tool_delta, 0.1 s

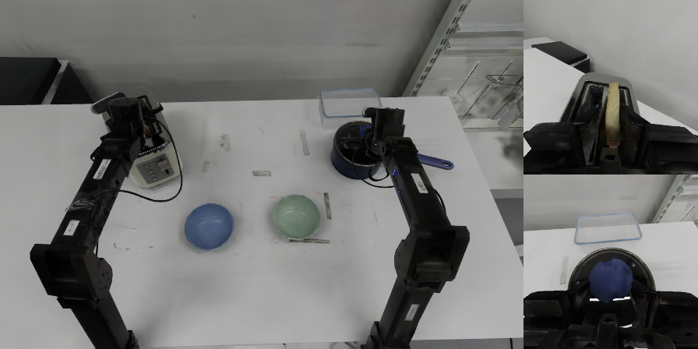R 301 746 563, 2 72 70, 100 0 -4, 54. L -352 650 573, -33 46 83, 87 -20 46, 33. Camera 862, 0 86 51, 100 0 0

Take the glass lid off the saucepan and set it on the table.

R500500500500500500476 L500500500500500500495
